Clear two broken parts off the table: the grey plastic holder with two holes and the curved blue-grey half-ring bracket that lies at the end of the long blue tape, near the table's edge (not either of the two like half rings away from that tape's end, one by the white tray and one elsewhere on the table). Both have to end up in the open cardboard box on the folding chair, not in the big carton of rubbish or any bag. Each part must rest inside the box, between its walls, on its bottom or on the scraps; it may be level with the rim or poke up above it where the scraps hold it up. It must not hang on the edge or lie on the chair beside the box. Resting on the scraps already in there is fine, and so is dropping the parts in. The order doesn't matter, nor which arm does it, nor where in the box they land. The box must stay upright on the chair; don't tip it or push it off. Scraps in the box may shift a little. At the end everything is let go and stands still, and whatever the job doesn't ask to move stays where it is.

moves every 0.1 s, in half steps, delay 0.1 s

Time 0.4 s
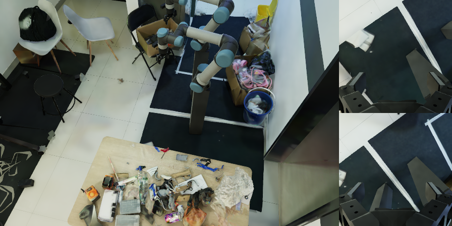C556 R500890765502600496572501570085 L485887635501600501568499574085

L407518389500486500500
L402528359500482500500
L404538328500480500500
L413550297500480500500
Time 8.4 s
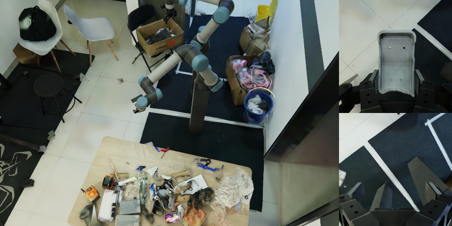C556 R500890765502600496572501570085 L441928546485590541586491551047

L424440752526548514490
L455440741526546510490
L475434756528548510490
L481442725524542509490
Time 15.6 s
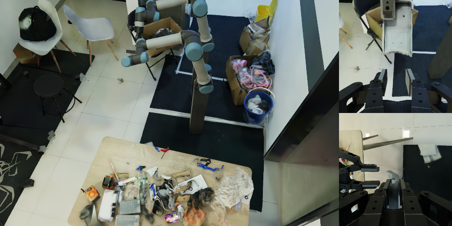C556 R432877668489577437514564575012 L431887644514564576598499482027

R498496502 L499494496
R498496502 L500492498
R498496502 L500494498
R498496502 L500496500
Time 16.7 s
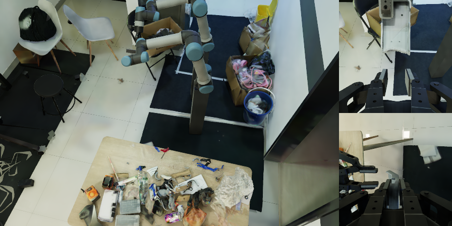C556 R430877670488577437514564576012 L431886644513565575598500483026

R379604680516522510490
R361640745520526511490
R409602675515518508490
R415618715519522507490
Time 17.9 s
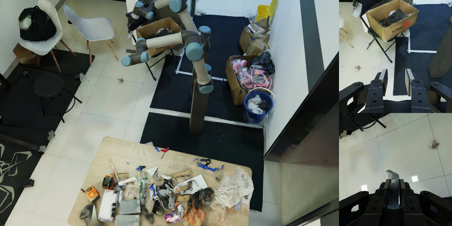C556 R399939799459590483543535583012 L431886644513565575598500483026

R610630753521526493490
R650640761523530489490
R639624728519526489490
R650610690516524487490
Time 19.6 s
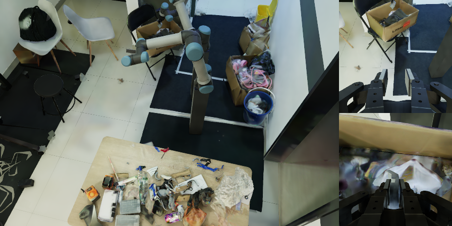C556 R469991898478594527577500564012 L431886644513565575598500483026

R502504498
hold
hold
hold
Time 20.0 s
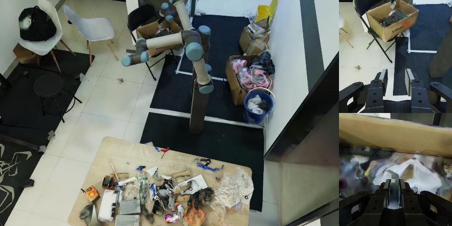C556 R469991897478594526577500564012 L431886644513565575598500483026

hold
R500500500500500500528
R500498500500500500528
R500498500500500500528
R500498500500500500519
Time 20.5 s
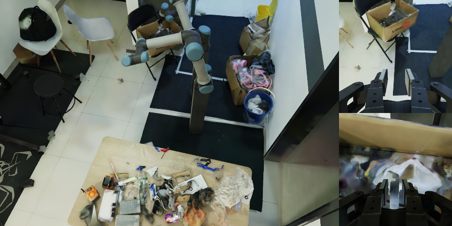C556 R469991897478594526577500564028 L431886644513565575598500483026

R500498500500500500506
hold
hold
hold
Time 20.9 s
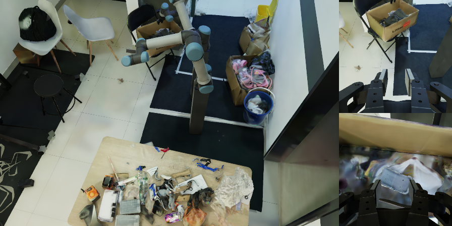C556 R469992897478594526577500564040 L431886644513565575598500483026

hold
hold
hold
hold
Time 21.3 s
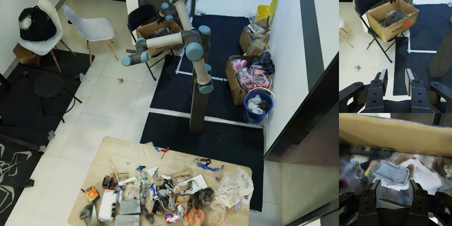C556 R469991897478594526577500564040 L431886644513565575598500483026

hold
hold
hold
hold
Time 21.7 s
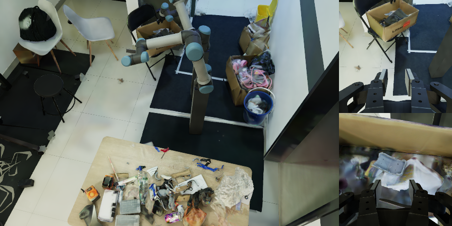C556 R469991897478594526577500564040 L431886644513565575598500483026

hold
hold
hold
hold
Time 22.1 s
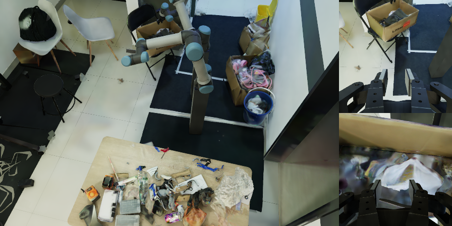C556 R469991897478594526577500564040 L431886644513565575598500483026

hold
hold
hold
hold
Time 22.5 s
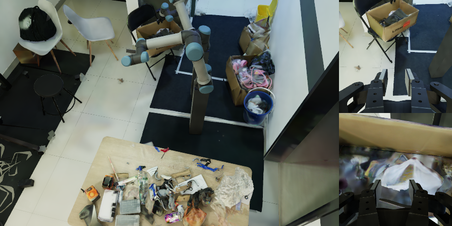C556 R469991897478594526577500564040 L431886644513565575598500483026

hold
L496506484500498500500
L490520445494492501500
L481544384488482500500
L479570319480472501500
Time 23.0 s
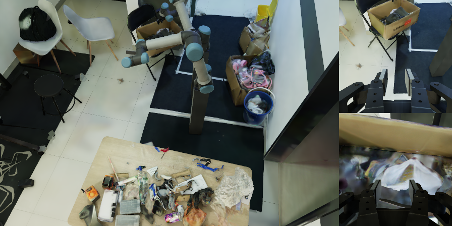C556 R469991897478594526577500564040 L430889635509567573599500487026

L486592259476464500500
L507608210469458497500
L511574300479470495500
L535580276477466495500
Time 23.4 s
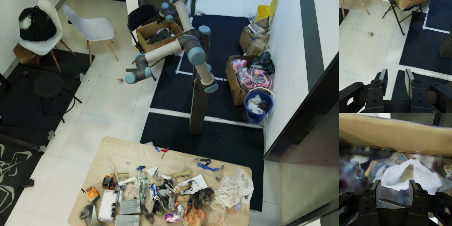C556 R469991897478594526577500564040 L430906590495579561599499510026

L571596227473458492500
L567586259477462493500
L599586257476460489500
L649598223472454488500
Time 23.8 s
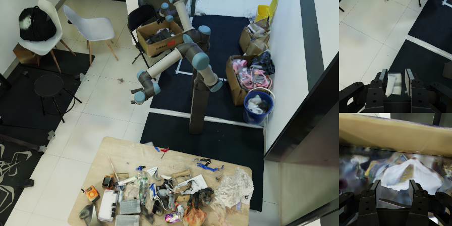C556 R469991897478594526577500564040 L440918554486586549595498530026

L636586257476460487500
L665582275476458485500
L712588264475452481500
L690578294478458485500
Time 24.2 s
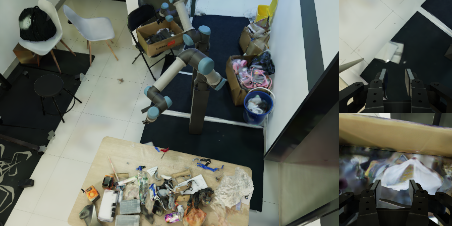C556 R469991897478594526577500564040 L474936502483595526581498559026

L703572328482462485500
L738574335481458481500
L712566359484462484500
L700556391485466484500
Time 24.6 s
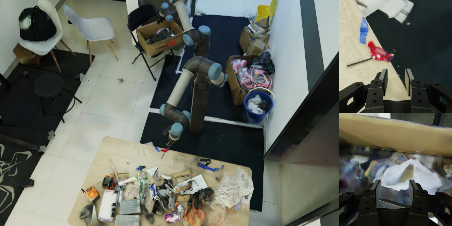C556 R469991897478594526577500564040 L514948472490599510563499578026

L708554406487466484500
L684546420490470485500
L650538449492476489500
L626532463495480491500
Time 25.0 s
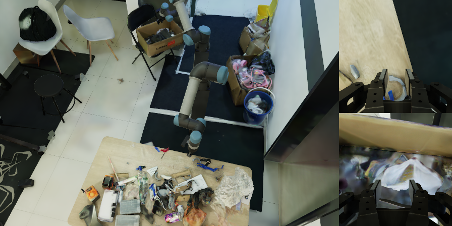C556 R469991897478594526577500564040 L541955460496600503550500587026

L624532465495480491500
L555516486497492496500
L514508496
L504508499
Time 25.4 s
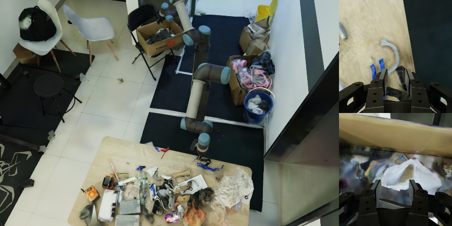C556 R469991897478594526577500564040 L558958455500600499542501591026

L504506499
L504506499
L502506502
L502506500
hold
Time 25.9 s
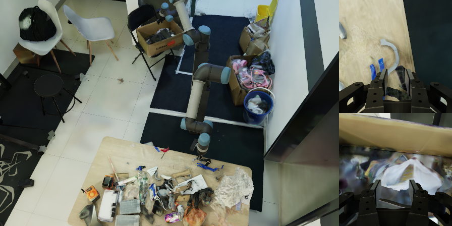C556 R469991897478594526577500564040 L558958455500600499542501591026

hold
hold
hold
L491508505500494500500
L483514509502488500500
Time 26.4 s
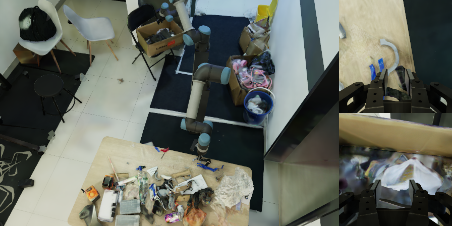C556 R469991897478594526577500564040 L558959455500600499542501591026

L478520513502484500500
L476522514500484500500
L483516509500488500500
L490520503
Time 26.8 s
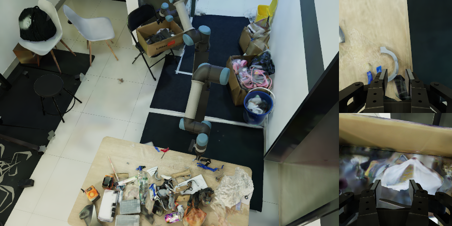C556 R469991897478594526577500564040 L554962457500600500532500595026

L498526500
L498532502
L498530502
L498530502
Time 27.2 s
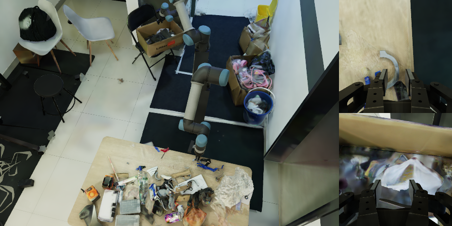C556 R469991897478594526577500564040 L554967457500600500532500595026

L498524502
L498516502
L498508502
L498506502
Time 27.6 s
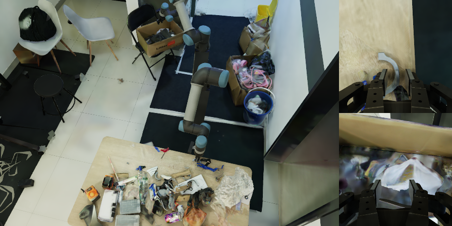C556 R469991897478594526577500564040 L554970457500600500532500595026

L498504502500500498474
L498504502500500498474
L500502502500500500474
L500500500500500500490
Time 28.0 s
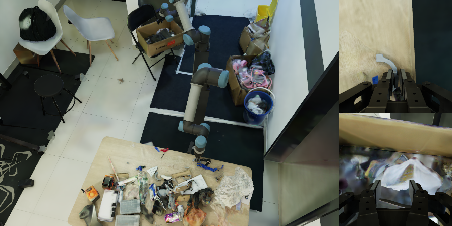C556 R469991897478594526577500564040 L554970457500600500532500595009

L500500500500500500491
L500500500500500500491
L500486502500500500491
L500472502
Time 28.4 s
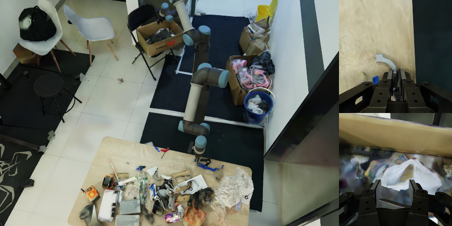C556 R469991897478594526577500564040 L554970457500600500532500595008

L502440500
L500416498
L499396496
L499394496
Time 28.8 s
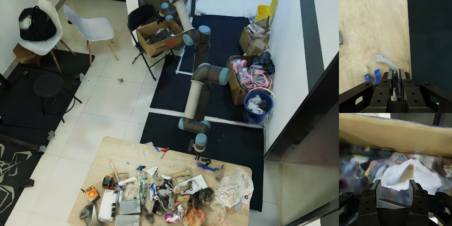C556 R469991897478594526577500564040 L554960458501600501532499595008

L499428496
L499462496
L499488496
L500488498
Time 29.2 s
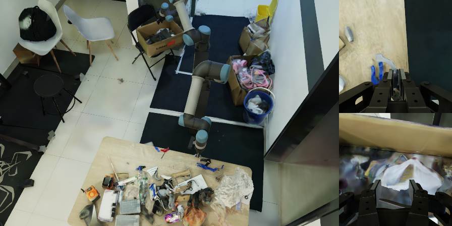C556 R469991897478594526577500564040 L554951457501600500532499595008

L500492498
L500494498
hold
hold
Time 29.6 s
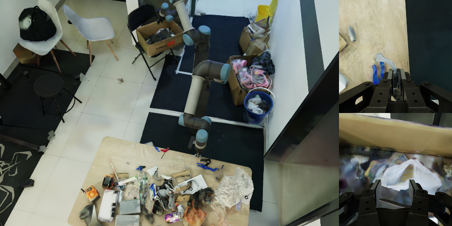C556 R469991897478594526577500564040 L554949457500600500532500595008

hold
L482498505500504502492
L434492520503512506492
L363482547508522511492
L292472582513534516492
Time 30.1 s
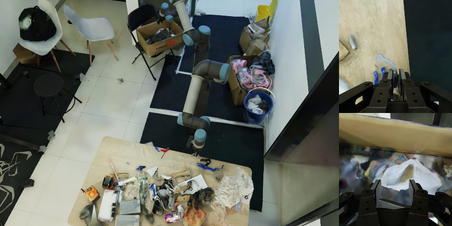C556 R469991897478594526577500564040 L547948459498600501536500593008

L237464622515544522492
L320474592510532515492
L304468624515536516492
L267456676521546519492
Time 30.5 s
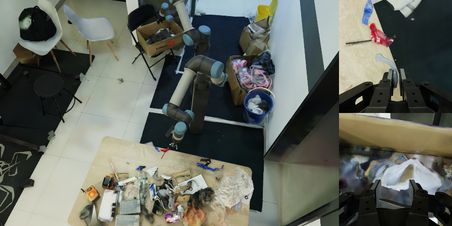C556 R469991897478594526577500564040 L507942477488599511557498582008

L295462658519542517492
L306456689519544517492
L295446743525550519492
L322452717522544515492
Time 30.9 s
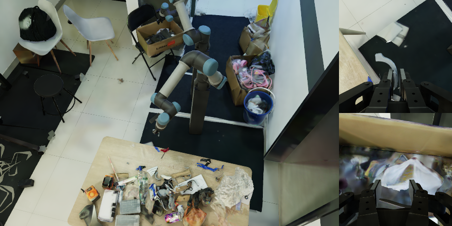C556 R469991897478594526577500564040 L464933516482594529580497560008

L351448734524544513492
L362438781528550514492
L381444748524544513492
L415444747524542511492
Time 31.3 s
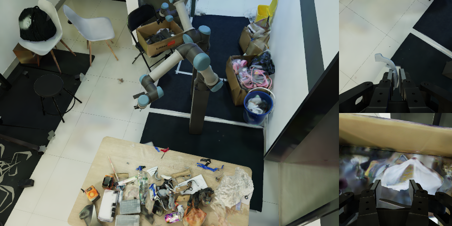C556 R469991897478594526577500564040 L440924556485587547593497537008

L436436774527546508492
L447444742525540506492
L476446720523536505492
L495444727525536502492
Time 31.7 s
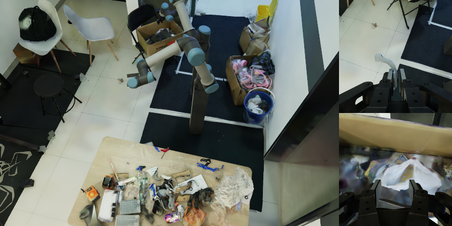C556 R469991897478594526577500564040 L429913601495578563599498511008

L497452699521532503492
L512458664518526501492
L522462648516524502492
L529454670518528499492
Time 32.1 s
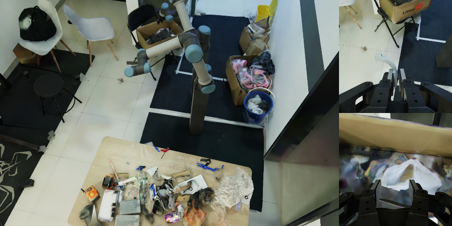C556 R469991897478594526577500564040 L429904633506570572600499493008

L521474602512516498492
L511490545506508499492
L504500512
hold
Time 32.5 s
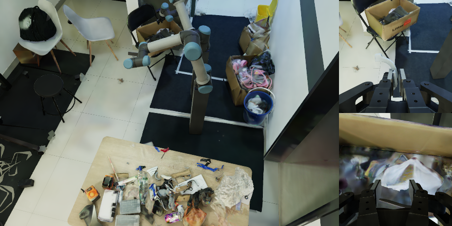C556 R469991897478594526577500564040 L432899651513564576598500482008

hold
hold
R485494492498498500500
R446480466496494503500
R390458425491486507500
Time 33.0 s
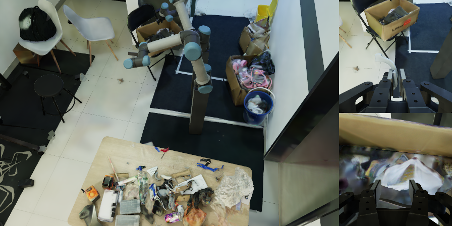C556 R466990895477594525576501565040 L432899651513564576598500482008

R336432375488480512500
R296408322482472517500
R359434369488482512500
R352420334483478511500
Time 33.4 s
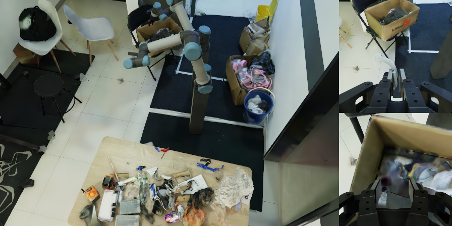C556 R435977869467593512565514574040 L432899651513564576598500482008

R332396270477472509500
R354406295481476509500
R369396261479474509500
R378374199473470506500
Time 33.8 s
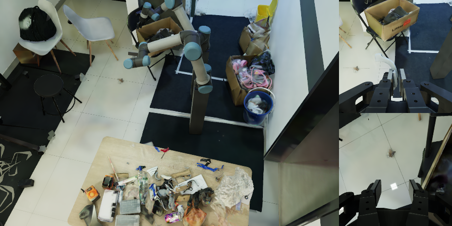C556 R412962836462592497555525580040 L432899651513564576598500482008

R395388232477472506500
R432384219474472502500
R458364166471468498500
R466378206476472500500
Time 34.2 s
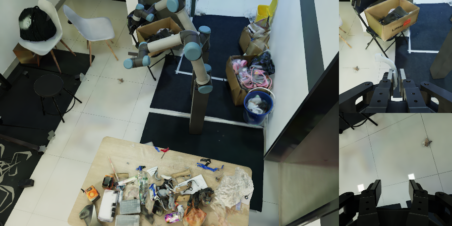C556 R395938776464589471536542583040 L432899651513564576598500482008

R506378212475474498500
R545366188473472492500
R542382225477474493500
R567390257480476491500
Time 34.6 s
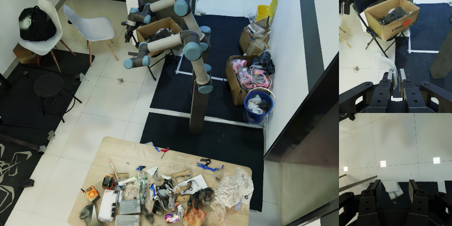C556 R400915721474584452524554581040 L432899651513564576598500482008

R593386254480474489500
R583400285482478490500
R588414327487482492500
R592420345486484490500
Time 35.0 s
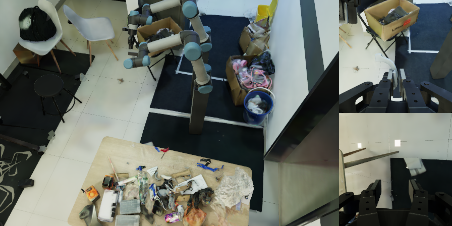C556 R413900689484580442517560578040 L432899651513564576598500482008

R612408326486480488500
R572444396491488493500
R532474457498494498500
R508492489
